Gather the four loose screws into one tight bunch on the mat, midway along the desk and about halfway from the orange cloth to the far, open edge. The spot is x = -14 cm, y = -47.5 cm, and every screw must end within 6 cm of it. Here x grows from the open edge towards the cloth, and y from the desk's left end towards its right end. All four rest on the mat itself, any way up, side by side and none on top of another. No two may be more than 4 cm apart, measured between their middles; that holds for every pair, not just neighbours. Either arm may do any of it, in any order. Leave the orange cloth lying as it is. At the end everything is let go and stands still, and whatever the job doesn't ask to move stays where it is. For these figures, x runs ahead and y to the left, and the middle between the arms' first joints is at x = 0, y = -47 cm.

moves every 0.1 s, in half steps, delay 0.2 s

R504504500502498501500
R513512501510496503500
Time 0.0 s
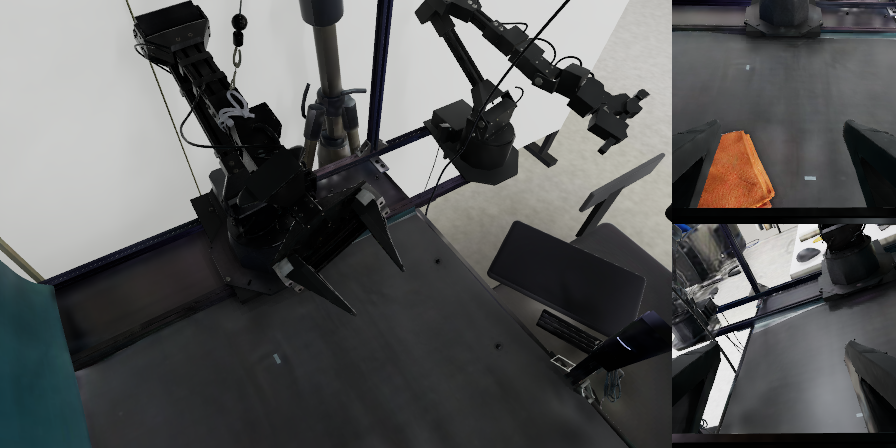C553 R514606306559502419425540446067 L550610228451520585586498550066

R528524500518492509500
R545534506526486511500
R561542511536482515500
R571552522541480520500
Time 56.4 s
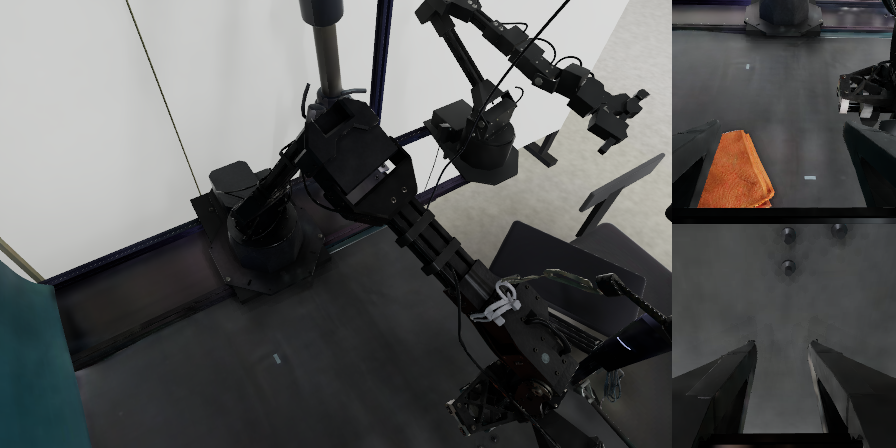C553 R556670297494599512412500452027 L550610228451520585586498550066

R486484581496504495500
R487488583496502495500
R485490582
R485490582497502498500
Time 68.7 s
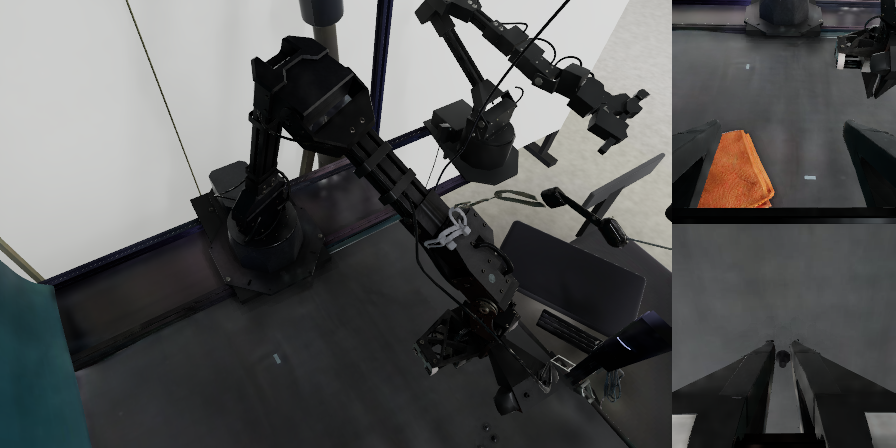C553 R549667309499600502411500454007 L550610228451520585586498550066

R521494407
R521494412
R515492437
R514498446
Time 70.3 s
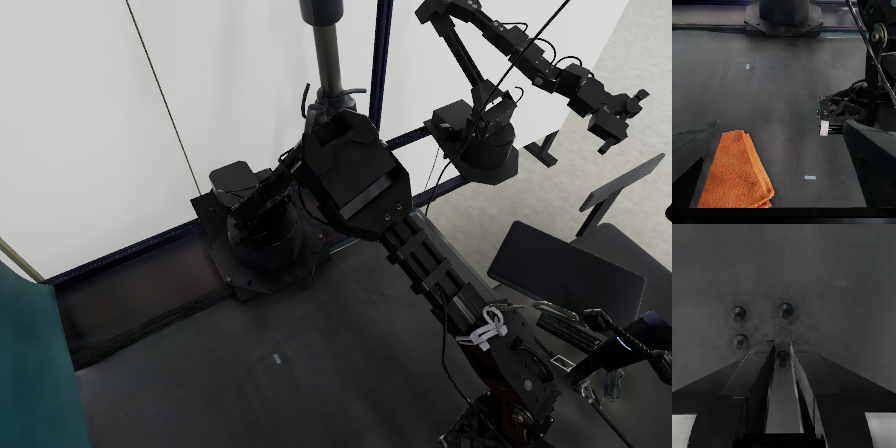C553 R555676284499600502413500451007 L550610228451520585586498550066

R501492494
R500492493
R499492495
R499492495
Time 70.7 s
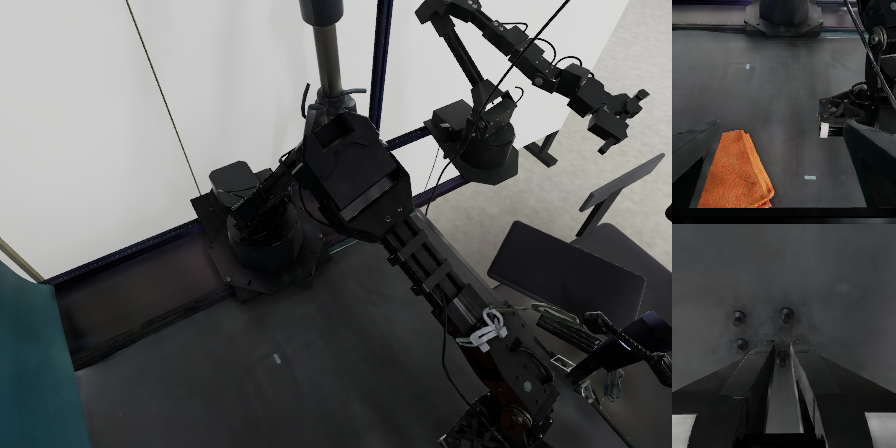C553 R555676283500600502413500451007 L550610228451520585586498550066

R500490496
R502490497
R503492499
R503492499
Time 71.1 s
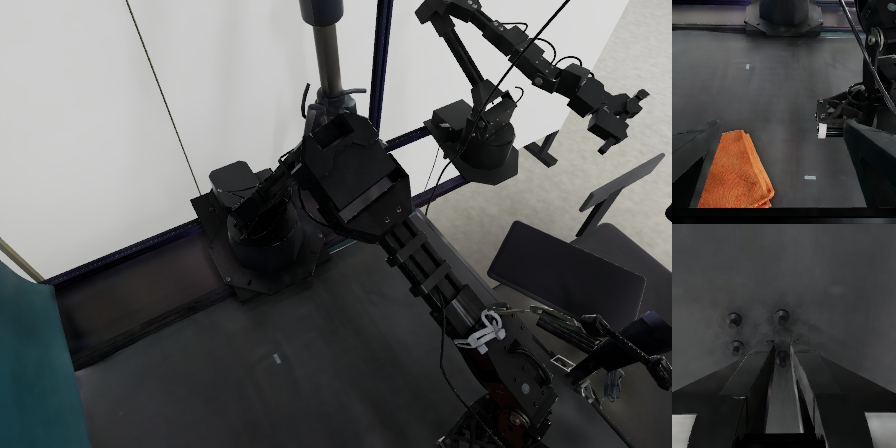C553 R554676283500600502413501451007 L550610228451520585586498550066

R503492499
R503492499
R501496498
hold
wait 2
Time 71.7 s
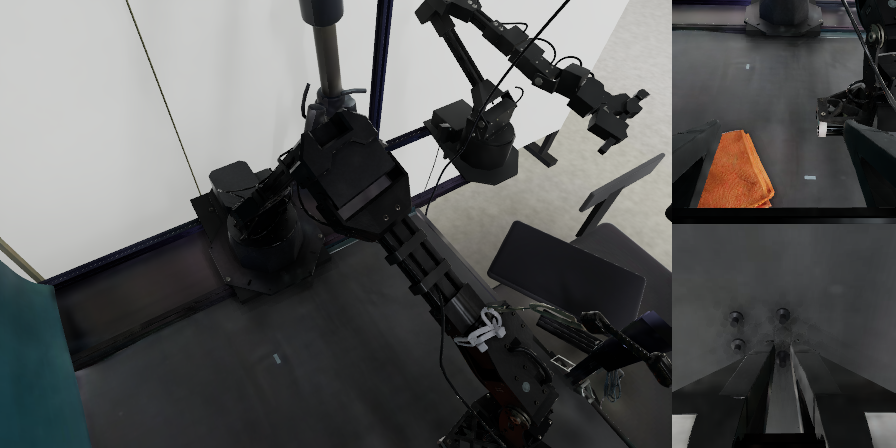C553 R555675283500600501413501451007 L550610228451520585586498550066

R500504500
R500510500
R500516500
R498520503
R497518505
R497518505
R495516504
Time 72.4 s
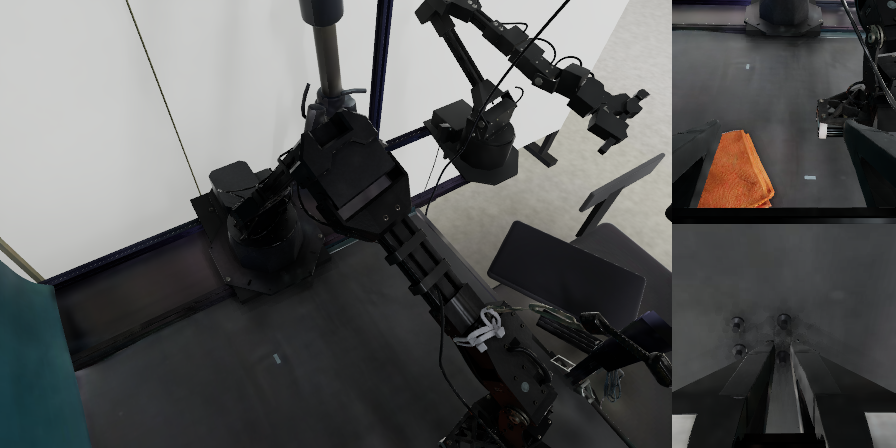C553 R555676282501600500413501451007 L550610228451520585586498550066

R495516504
R495516504
R494516506
R495514504503500502514
R496512502503500502511
R498510503502500501507
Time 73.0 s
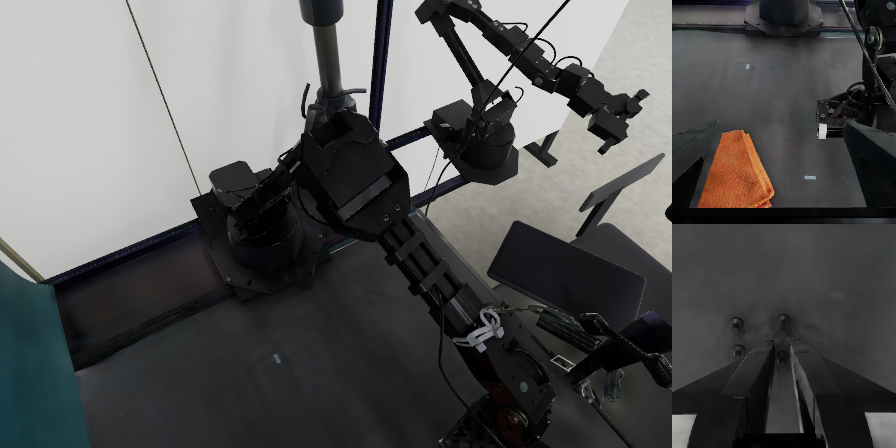C553 R555676283501600500413501451008 L550610228451520585586498550066

R499506502
hold
hold
hold
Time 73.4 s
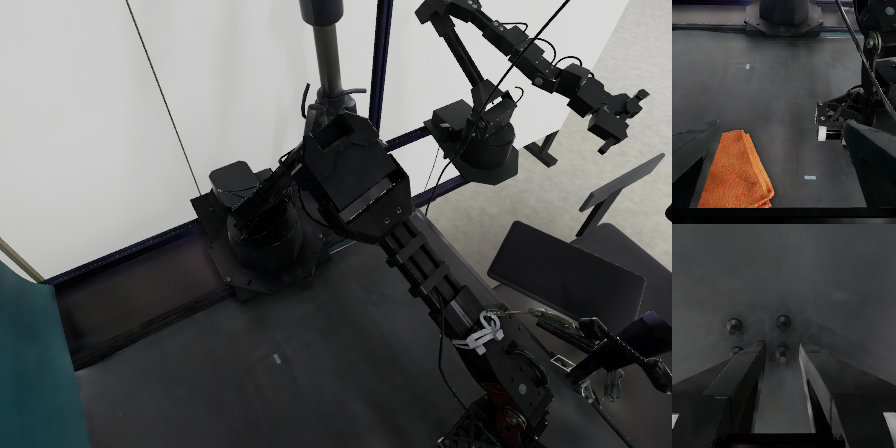C553 R555678283501600501413501451017 L550610228451520585586498550066

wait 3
R500482500
R500464500
R498436499
R502408497
R503394495495500497500
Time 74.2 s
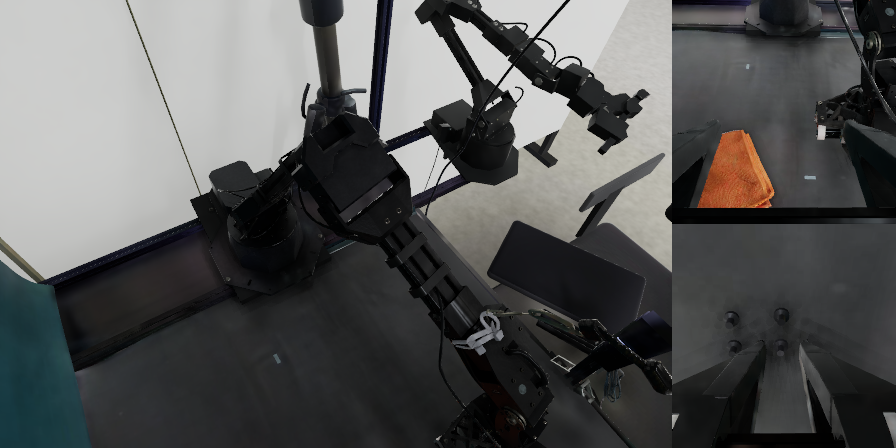C553 R554677284499600503413501451017 L550610228451520585586498550066

R503396495493500496500
R503426495493500496500
R504450493496502495500
R507468492496502495500
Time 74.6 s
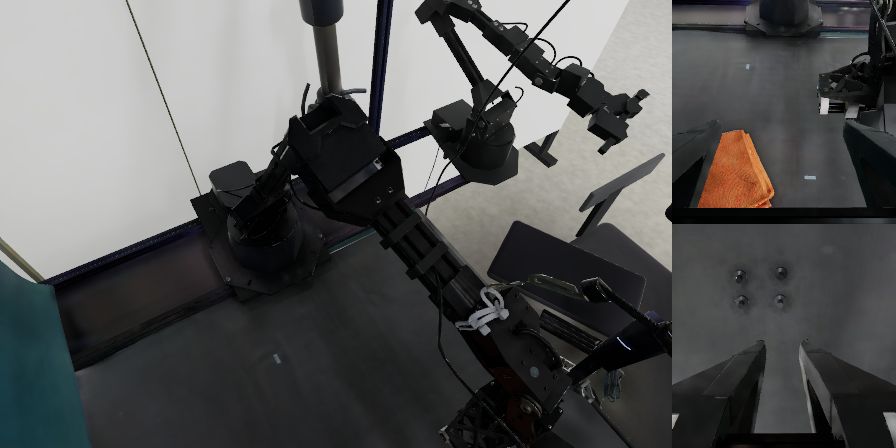C553 R553665285498600504413500450017 L550610228451520585586498550066

R507472492496500495500
R507474492496500495500
R507474492494500494500
R504478493495502497500
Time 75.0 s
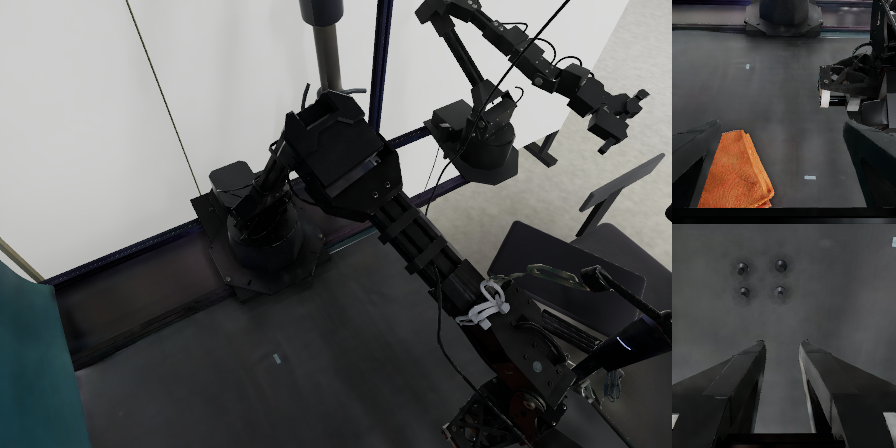C553 R553663285499600504413501450017 L550610228451520585586498550066

R502486497
R501494498
hold
hold
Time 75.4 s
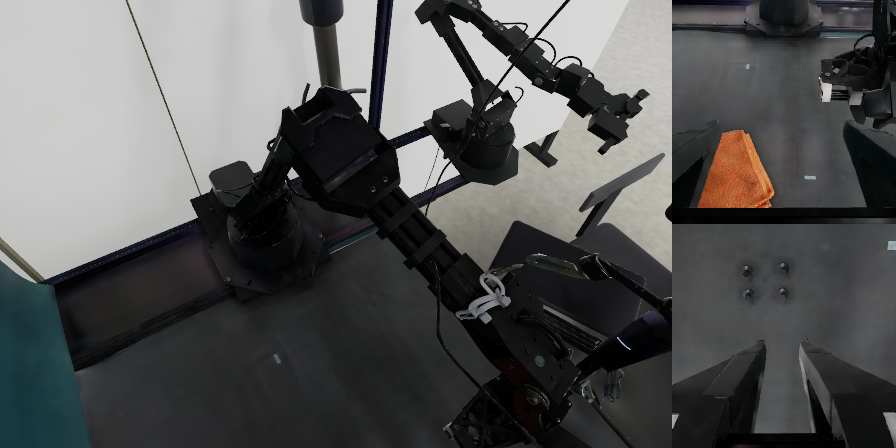C553 R554660284500600502413501451017 L550610228451520585586498550066

hold
hold
hold
hold
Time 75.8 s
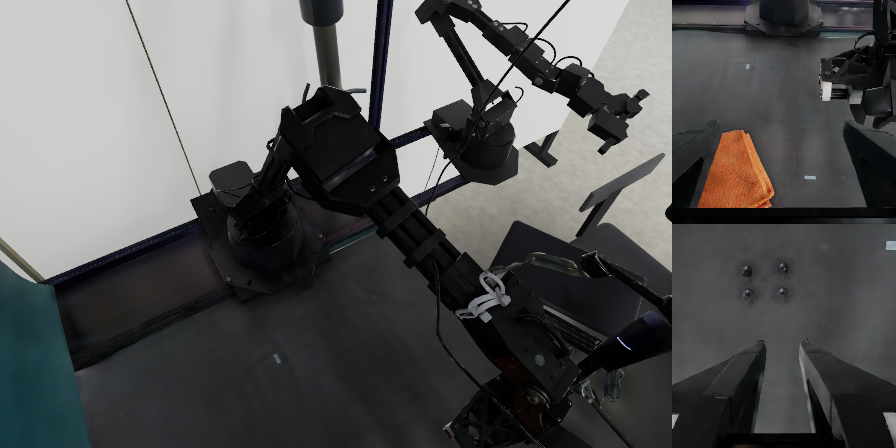C553 R554660284500600501413501451017 L550610228451520585586498550066

hold
hold
hold
hold
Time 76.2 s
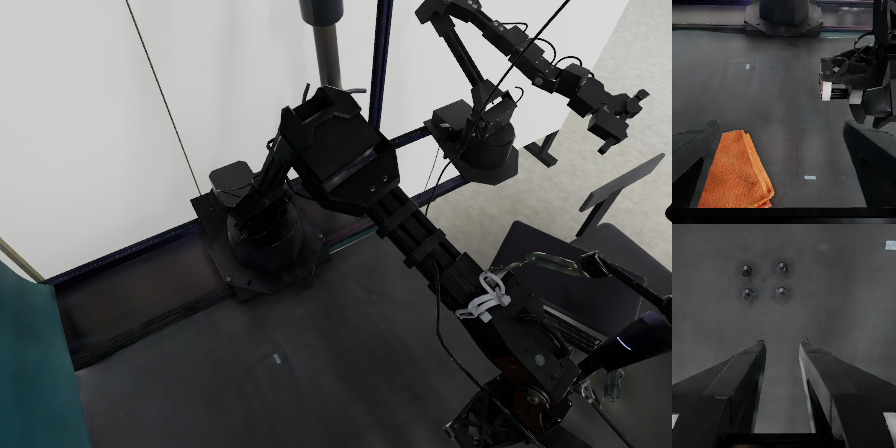C553 R554660284500600501413501451017 L550610228451520585586498550066

hold
hold
hold
hold
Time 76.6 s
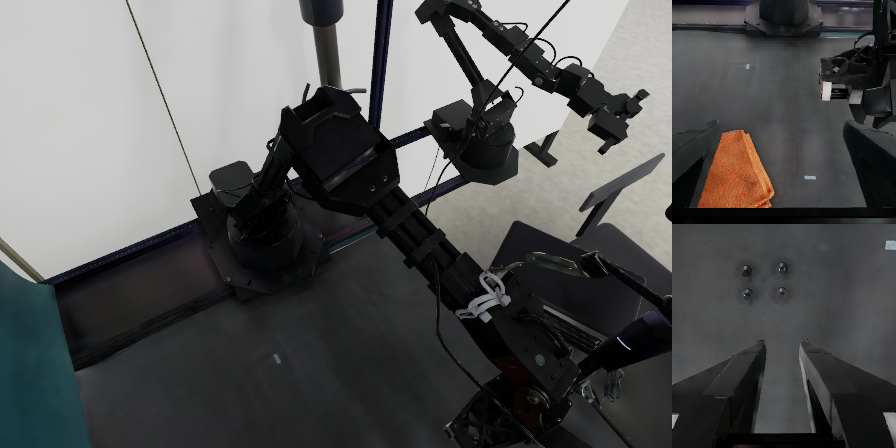C553 R554660284500600501413501451017 L550610228451520585586498550066

done
